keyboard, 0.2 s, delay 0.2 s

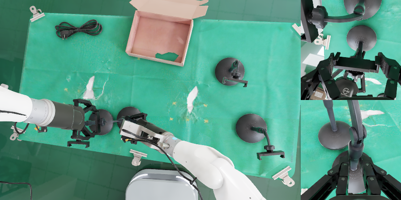R -259 868 -18, -75 61 27, 35 0 94, 16. L -327 767 -24, 19 97 -13, -5 14 99, 75. Camera 969, -18 98 7, 98 18 0

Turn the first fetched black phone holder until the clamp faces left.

R> s1 i1 q1 z38 L> a1 f4 s1 x19
